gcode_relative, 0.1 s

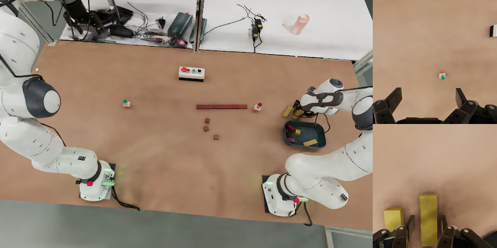R 486 -705 19, 0 0 -100, -57 -82 0, 47. L 584 515 483, 0 -8 -100, -3 -100 8, 88. Camera -141 14 1178, 39 1 -92, 8 -100 2

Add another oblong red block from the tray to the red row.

T1 G91 G1 X-0.8 Y-0.1 Z14.5 A0.0 B0.0 C0.0 S47.6
